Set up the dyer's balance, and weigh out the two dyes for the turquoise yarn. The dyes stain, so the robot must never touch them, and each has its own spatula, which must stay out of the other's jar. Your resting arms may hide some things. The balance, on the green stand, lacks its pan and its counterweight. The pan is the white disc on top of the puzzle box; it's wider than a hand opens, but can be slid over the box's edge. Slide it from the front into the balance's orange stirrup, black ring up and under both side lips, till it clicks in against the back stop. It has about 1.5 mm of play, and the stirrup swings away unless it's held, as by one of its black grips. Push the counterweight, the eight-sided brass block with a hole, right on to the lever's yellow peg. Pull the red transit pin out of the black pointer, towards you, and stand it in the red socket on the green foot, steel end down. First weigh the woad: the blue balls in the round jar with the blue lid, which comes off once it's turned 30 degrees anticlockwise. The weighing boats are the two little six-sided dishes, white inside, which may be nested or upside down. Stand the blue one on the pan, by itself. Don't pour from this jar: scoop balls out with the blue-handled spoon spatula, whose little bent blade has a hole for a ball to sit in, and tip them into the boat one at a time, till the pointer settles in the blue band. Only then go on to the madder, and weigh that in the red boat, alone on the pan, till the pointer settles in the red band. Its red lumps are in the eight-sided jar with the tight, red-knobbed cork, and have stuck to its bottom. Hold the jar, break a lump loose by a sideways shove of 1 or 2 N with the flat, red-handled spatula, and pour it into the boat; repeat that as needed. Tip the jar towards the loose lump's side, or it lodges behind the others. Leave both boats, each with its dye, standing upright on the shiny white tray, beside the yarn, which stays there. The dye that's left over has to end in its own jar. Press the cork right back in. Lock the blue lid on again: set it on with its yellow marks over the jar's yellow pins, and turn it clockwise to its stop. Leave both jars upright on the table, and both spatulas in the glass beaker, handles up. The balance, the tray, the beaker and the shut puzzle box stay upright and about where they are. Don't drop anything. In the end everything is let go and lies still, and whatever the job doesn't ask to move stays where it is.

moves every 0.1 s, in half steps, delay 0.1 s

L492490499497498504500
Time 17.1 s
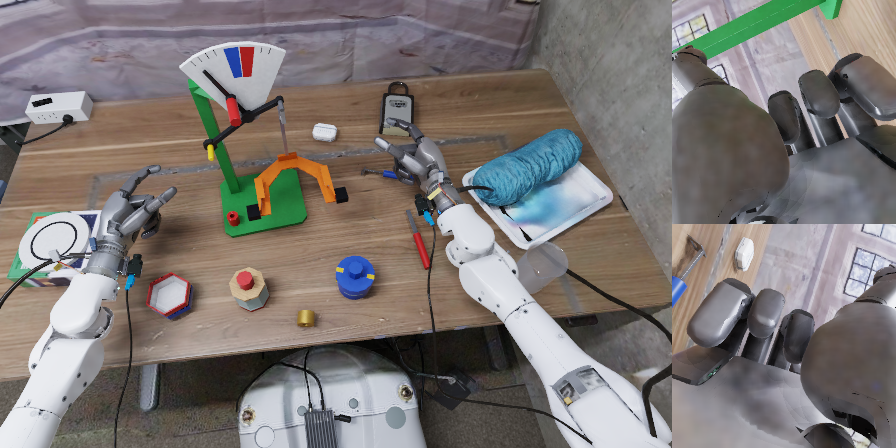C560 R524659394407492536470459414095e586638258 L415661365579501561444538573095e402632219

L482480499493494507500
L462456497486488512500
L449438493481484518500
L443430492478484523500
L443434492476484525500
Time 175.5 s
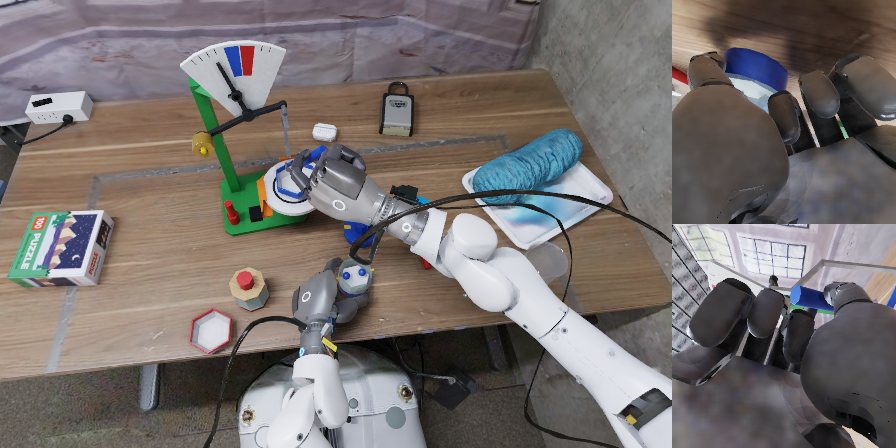C560 R491632360471512595580557518012e602631252 L509693326552574542437499578063e437646208

L498498500500522500490
L496496501500528500490
L491496505500530500490
L491496509502532500490
L491498509502532500490
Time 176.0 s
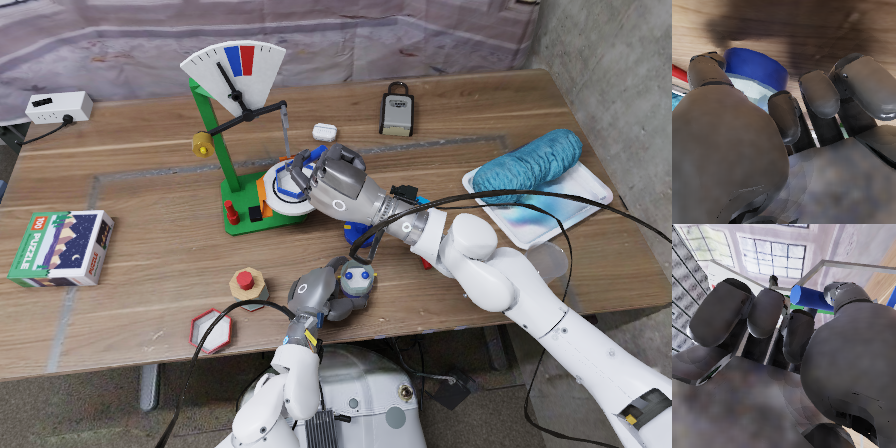C560 R491632360471512595580557518012e602631252 L509693325560574530456500590063e424644212

L491498509502530502490
L488498510502530502490
L488498510502532500490
L488498512502532502490
L488498512502530502490
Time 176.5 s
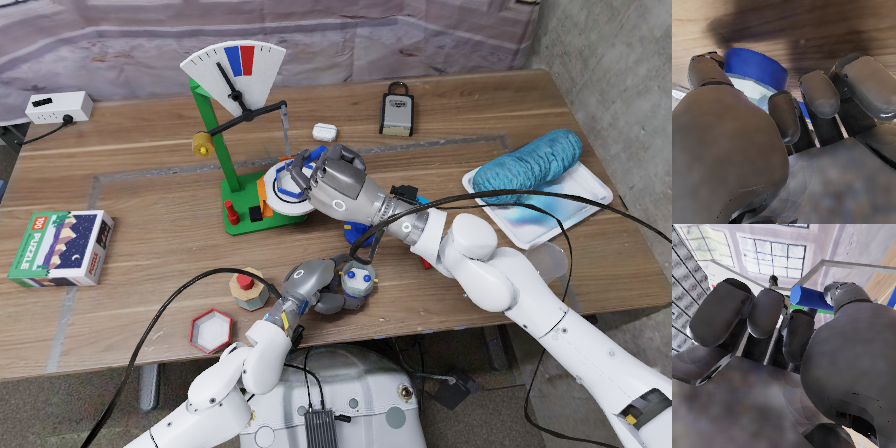C560 R491632360471512595580557518012e602631252 L509693325567573512483500599063e411638220

L488498514502530502490
L490500513502530502490
L490500513502524502490
L492502511502518500490
L495502507500510500534
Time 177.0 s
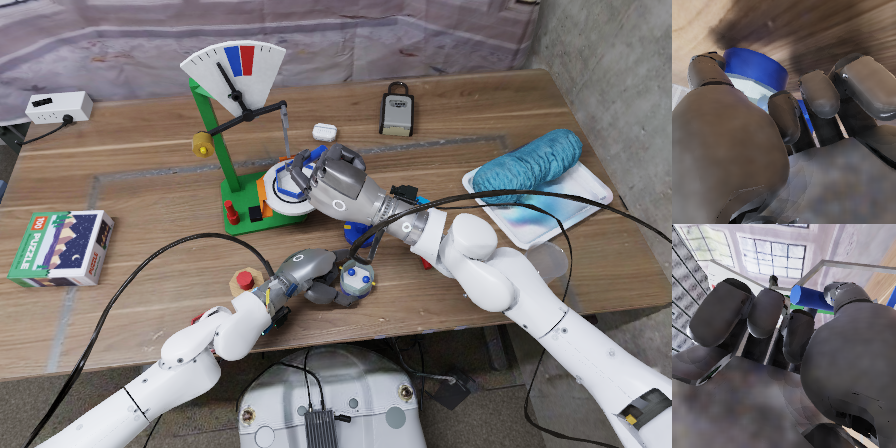C560 R491632360471512595580557518012e602631252 L509693327567574496507499600063e406634230

L495502505500502500534
L496502501500500500527
L498500500500500500505
hold
hold
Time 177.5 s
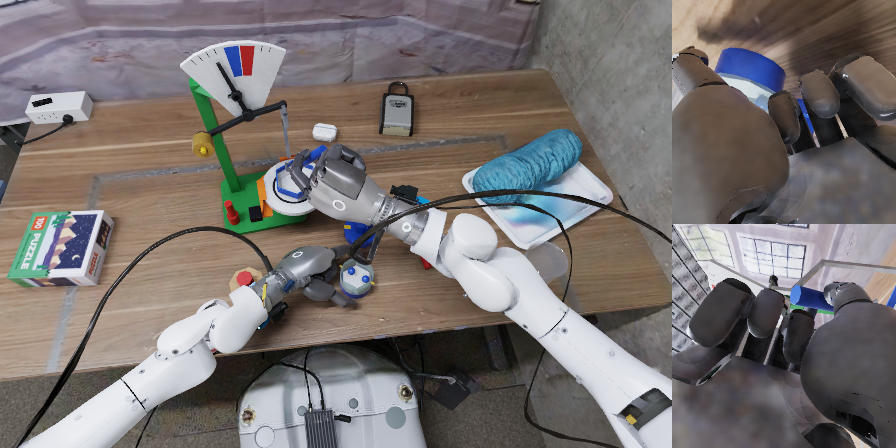C560 R491632360471512595580557518012e602630252 L508693327567574494510499599091e405633232

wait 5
R505484495500500498491 L494492499
R508470489501500496491 L486484500
R513446480501500492491 L477474503
R516436472501498490491 L473468504
R519426468504498488491 L471466506
R513456482501500492491 L481478503
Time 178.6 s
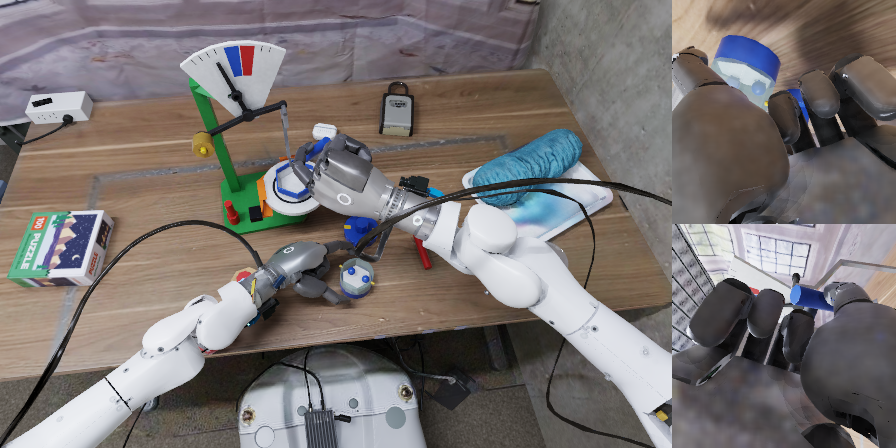C560 R494622356471514595583552518012e608624252 L503688328567574494510499599091e402630231

R516446472501498490491 L486454502
R524430457500496484491 L486424500
R530436448505490480491 L485408506
R529468450505488479491 L489414506
R531498456503490480491 L491426505
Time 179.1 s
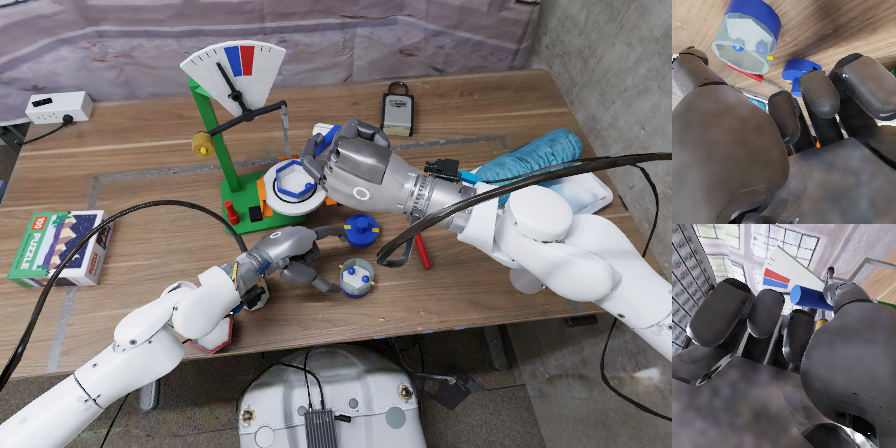C560 R499609347469516594588542522012e619611251 L499674328567574493510500600091e396626230

R531514454503488480491 L492470503
R533536450501486478491 L491510505502498502500
R531542454499486480491 L492530503
R525550463500488484491 L498520500
R523560469500490486491e501512464 L502508498
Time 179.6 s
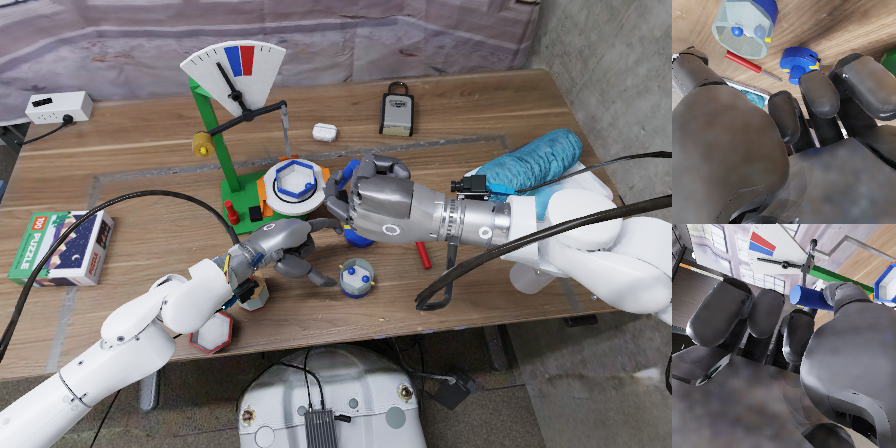C560 R505614335461520590590526534012e625601243 L497670329566575494509499600091e394624229

R522562473498492488491e499518467
R519564479497492492491
R517568482499492494491
R515574482497492493491
R513576478497492493491
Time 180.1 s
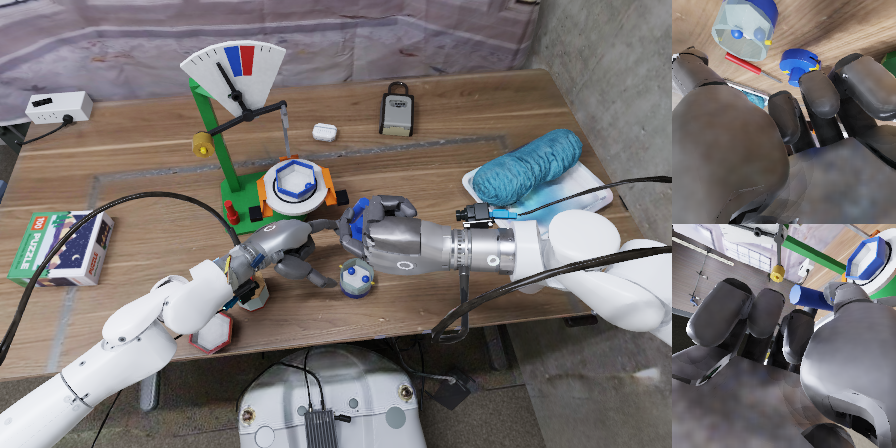C560 R509629329455524586589518542012e625603237 L498671329566575494509499600091e394624229

R513576478497492492491
R513578478497492492491
R511568479497492493491
R510558483497492495491
R508546487499494496491
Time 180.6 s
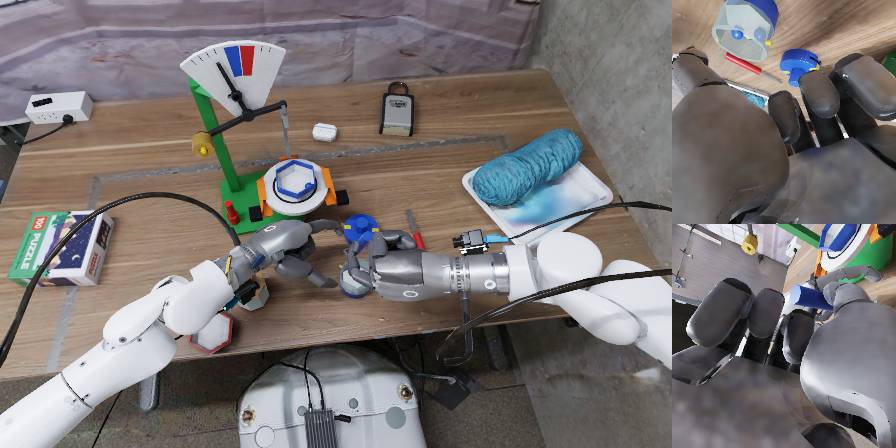C560 R512646324450528582587513548012e625604235 L498671329566575494509499600091e394624229

R507538491499496496491
R505528491
R505522495500498498491
R503520494
R503520494498498498491
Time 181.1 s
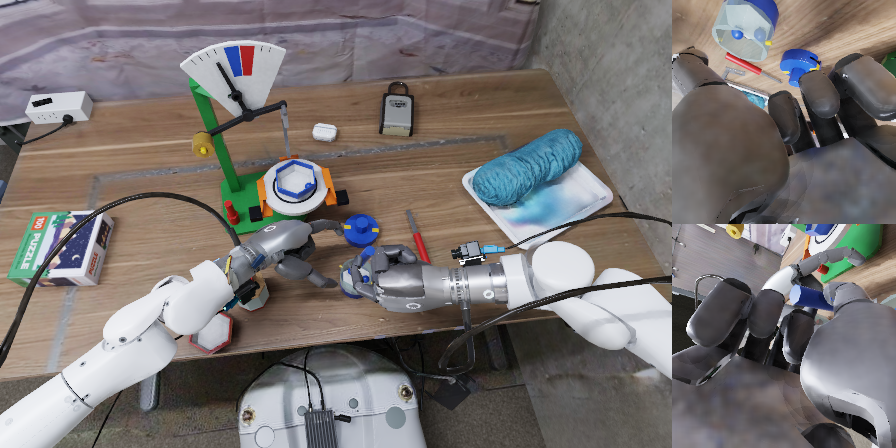C560 R513653322449529581586511551012e624605235 L498671329566575494509499600091e394624229

R503516494
R505516497500498498491
R505516495
R503512496
R500506498
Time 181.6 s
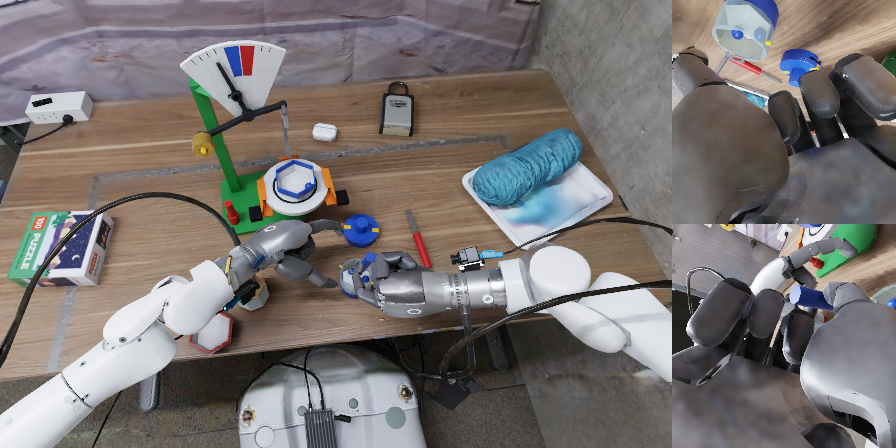C560 R514656321448530580585510552012e624605235 L498671329566575494509499600091e394624229

hold
hold
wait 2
R502504500
R500506498
R500516498
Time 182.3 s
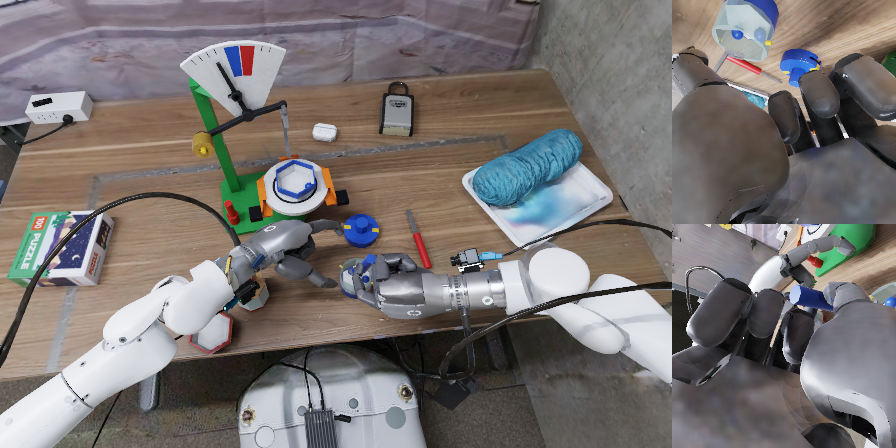C560 R514657321448530580585510552012e624606235 L498671329566575494509499600091e394624229

R503524496500498500491
R503530496
R503530496
R500520498
R500518498
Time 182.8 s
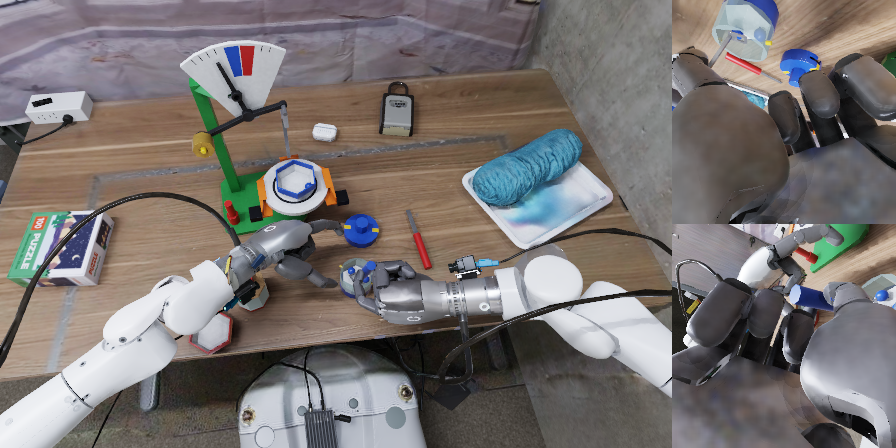C560 R514663320447530579585510553012e623608235 L498671329566575494509499600091e394624229

R500516498
R503518496
R502514498e501496506
R500512498e503496508
R500514498500498498491
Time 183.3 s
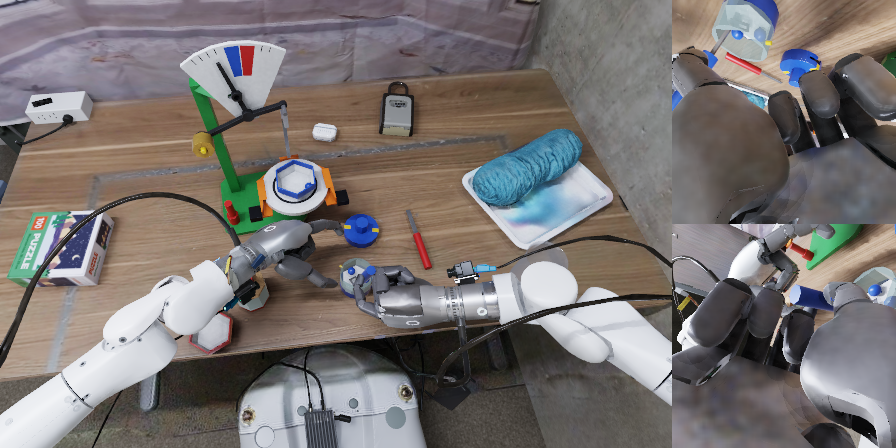C560 R515666320447530579585510553012e623609235 L498671329566575494509499600091e394624229

R500510498
R502508500
R500508500
R500506500
hold
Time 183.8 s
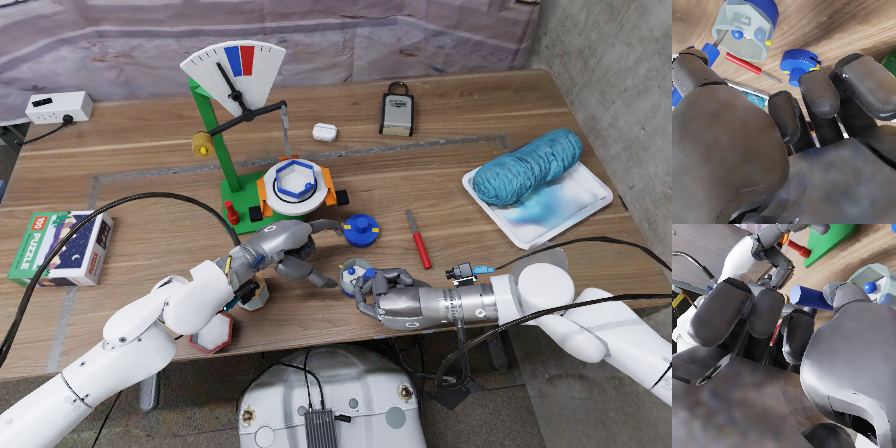C560 R515669320447530579584509553012e622609236 L498671329566575494509499600091e394624229

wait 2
R502502500
R504502501502500500491
R506502501
R508502499504500499491
R506502501
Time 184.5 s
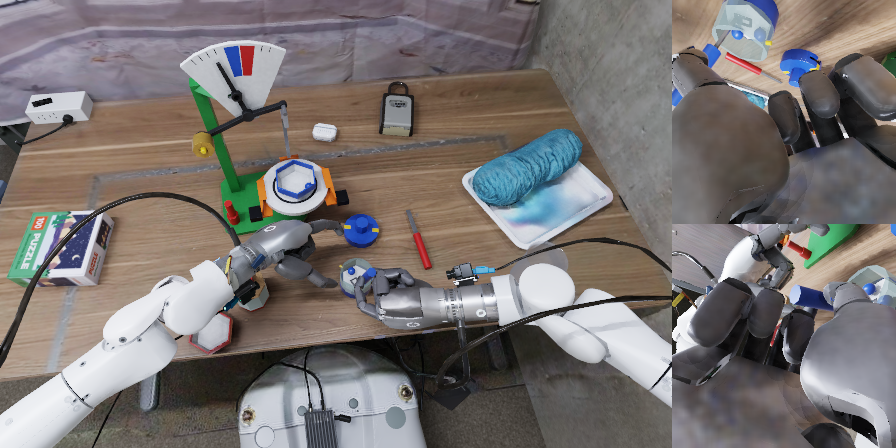C560 R515669320446529579584508554012e622609235 L498671329566575494509499600091e394624229

R502502502
R499502506504500501491
R497504508506500503491
R497504508505502505491
R495504507506502503491e497504508
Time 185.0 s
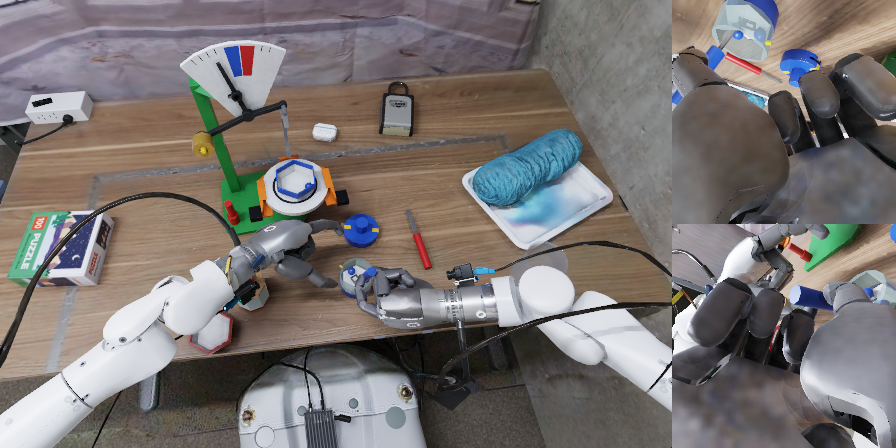C560 R515669321446525580584507554012e622610235 L498671329566575494509499600091e394624229

R495504507504500503491e499502510
R495504507504498503491
R497504508506500503491
R497504506506500503491
R502504498509500505491
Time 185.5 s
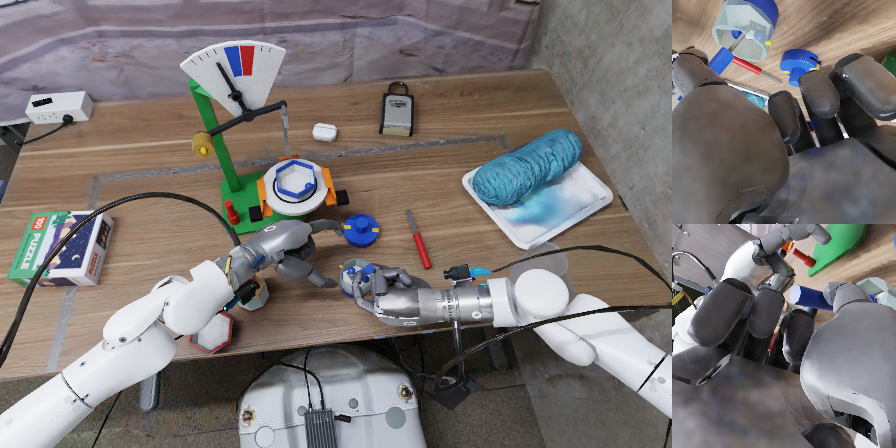C560 R514670323446520581584507554012e621613236 L498671329566575494509499600091e394624229

R505504493513500508491
R508506487513502508491
R508508487511502508491e496508487
R508508487511500508491e495508491
R508508487513500508491
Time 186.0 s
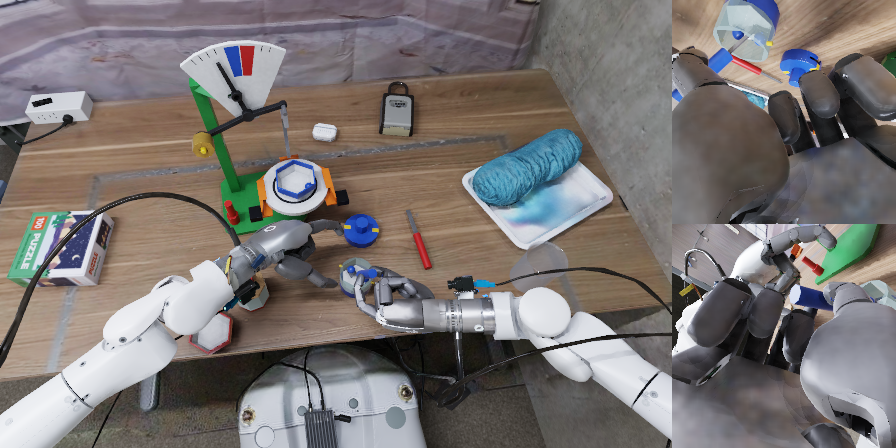C560 R515670321445508583583506555012e619616232 L498671329566575494509499600091e394624229

R506508489513500508491
R506508489511500508491
R503502492505500505491
R502494498
R502482498496500499491
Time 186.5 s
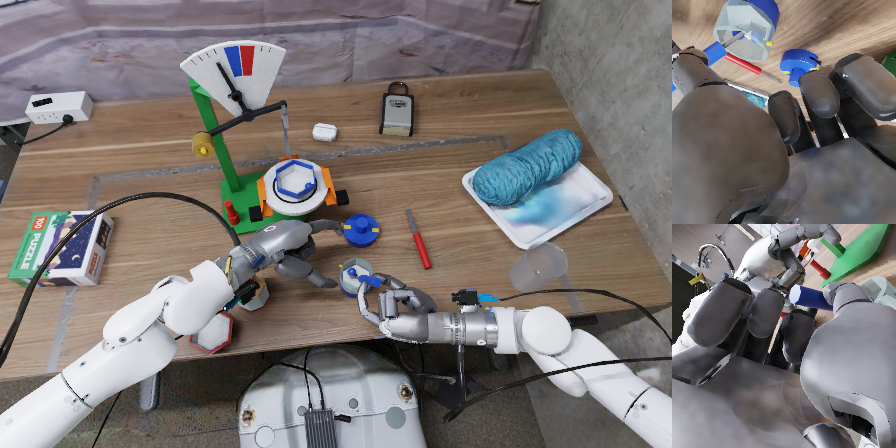C560 R516671319444498583583506556012e617618230 L498671329566575494509499600091e394624229

R503474496494500497491e525462510
R500464498494500497491
R499460496495500495491
R498456498493500495491
R498454498493498495491
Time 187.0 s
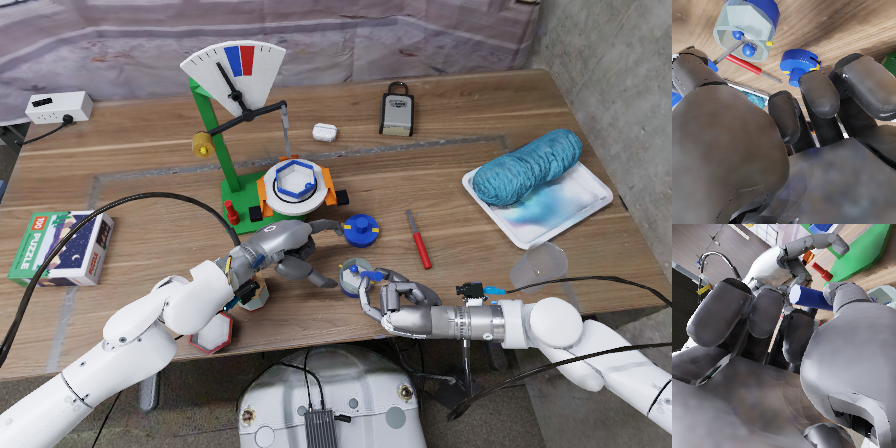C560 R517665319445504584584506555012e622611232 L498671329566575494509499600091e394624229

R500464498494498497491
R500476498
R500490498e500500488
R498496498e498508486
R498496500
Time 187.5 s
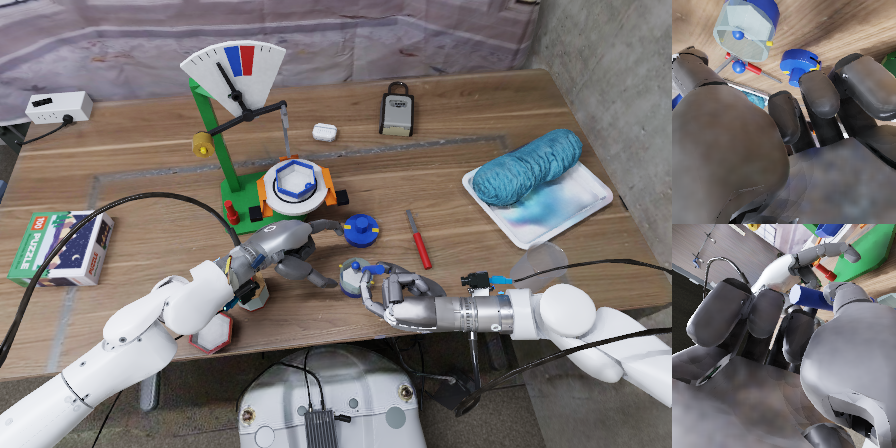C560 R517659319445508583583507555012e625604233 L498671329566575494509499600091e394624229

R498496500
hold
hold
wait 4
R495486505500502498491
R491472509500504498491
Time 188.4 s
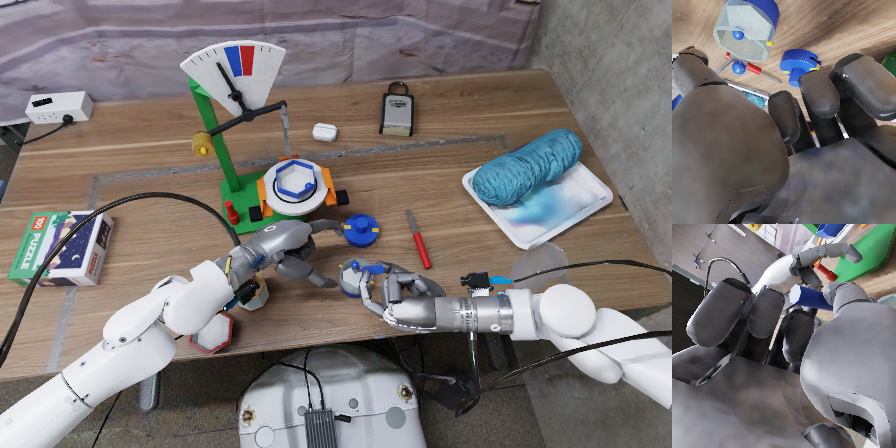C560 R517658319445508583583507555012e625605232 L498671329566575494509499600091e394624229

R479438521500506500491
R471416530498508500491e504488503
R462400539500510500491e501496508
R460396543502512500491
R450402553502514498491
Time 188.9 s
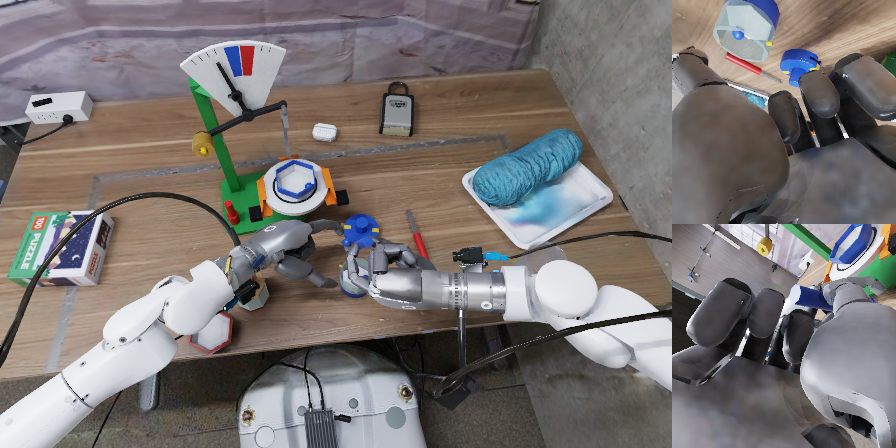C560 R511642325452510587587507548012e625602235 L498671329566575494509499600091e394624229

R441412560503514496491
R441434556502514498491e476536571
R444450551502512498491e464556566
R445456549502512500491
R463466531502506500491
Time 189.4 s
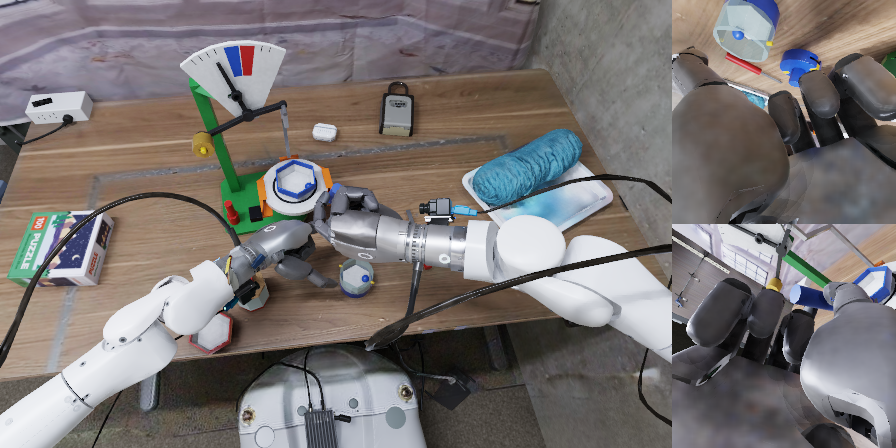C560 R499627339464512593593505535012e621607249 L498671329566575494509499600091e394624229

R461484531502508500491
R455500544500512500491
R452498542500510500491
R456514540500510500491
R458532542500512498491
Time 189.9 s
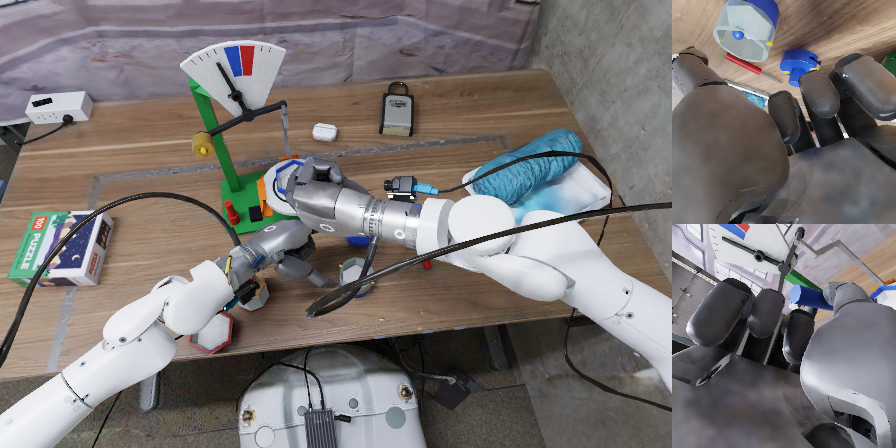C560 R489625349473511596596505527012e611617262 L498671329566575494509499600091e394624229

R460544539498510498491
R465538529498508500491
R472534526498508500491
R484522516
R493510507
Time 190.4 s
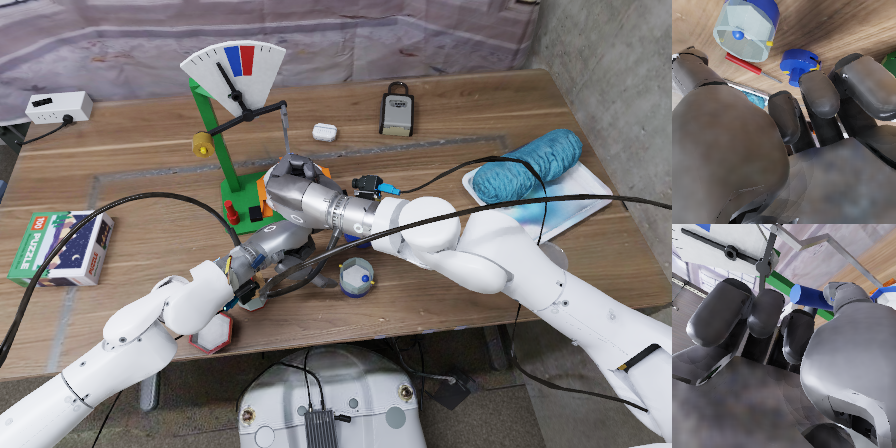C560 R481633356481512597598504519012e600625268 L498671329566575494509499600091e394624229

R499514506498500500491
R501524506496500499491
R505528507493500505491
R509524505494500513491
R521520507492500525491
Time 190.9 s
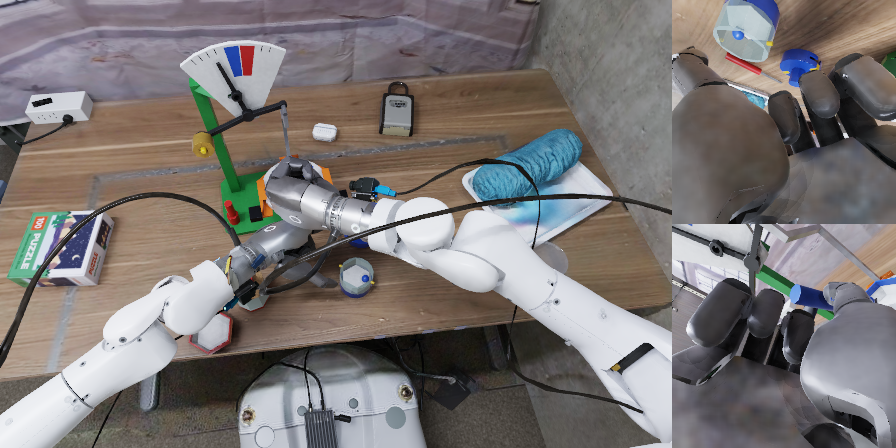C560 R481637357480514597598508519012e599626267 L498671329566575494509499600091e394624229

R533518509491502531491e527502453
R539520510491504535491e521506451
R535522507493502535491
R534524505493502535491
R533526507491502537491
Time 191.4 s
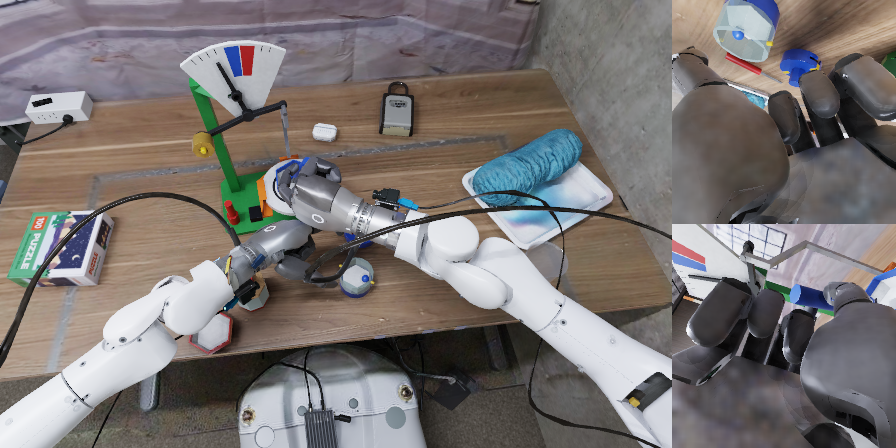C560 R487639359475513596591537518012e602629256 L498671329566575494509499600091e394624229

R531526507491502537491
R533528509491502537491
R529528508493502537491
R529528508493502537491
R523528507491502533491
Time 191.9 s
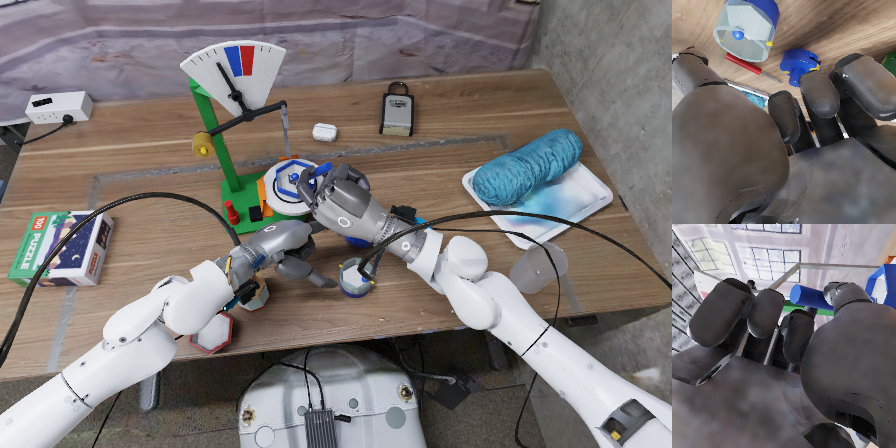C560 R493643360471510595574566516012e597635248 L498671329566575494509499600091e394624229

R519528507492502527491
R510516503496502514491
R502508500
R490480499502500484491
R482458495507500469491
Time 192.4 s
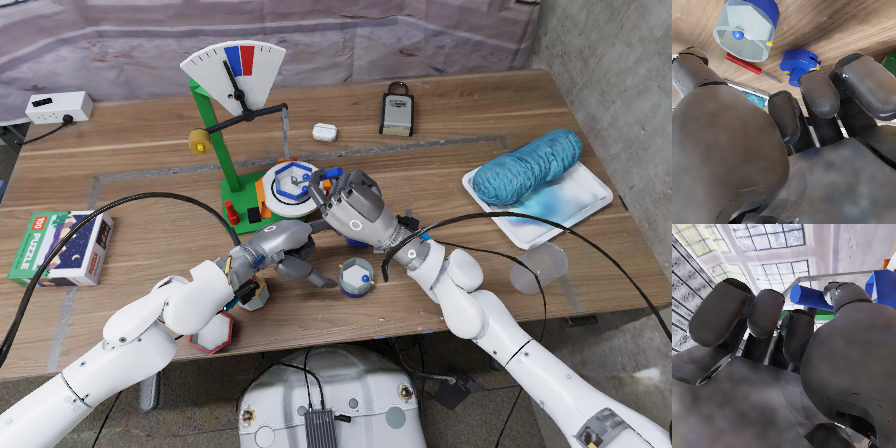C560 R496647361471510595565575512012e593638246 L498671329566575494509499600091e394624229

R479440495509498463491
R479438495509498465491
R484452498508498475491
R488466498507498483491
R496486501503500490491
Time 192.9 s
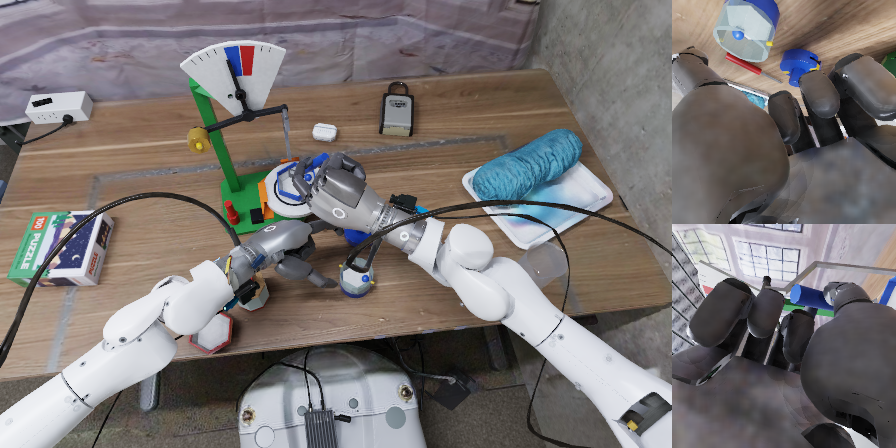C560 R492636359474513596582556515012e602631251 L498671329566575494509499600091e394624229

R500492500
hold
hold
hold
hold
